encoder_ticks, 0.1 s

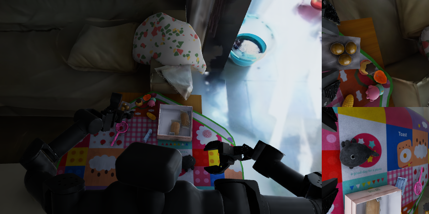R joints 4 -80 38 -107 -25 -10 39, 257 -240 97, 4 71 -70, 100 -5 0, 82. L joints -39 46 -57 -94 74 38 27, 537 175 79, 60 -20 -78, -33 -95 0, 64. Camera -39 -16 1307, 44 -1 -90, 1 -100 1
2097,1132,2484,833,1769,1930,2496,82,1602,2566,1396,976,2886,2475,2351,64

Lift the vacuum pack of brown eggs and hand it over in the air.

2097,1132,2484,833,1769,1930,2496,82,1601,2573,1406,963,2892,2480,2356,24
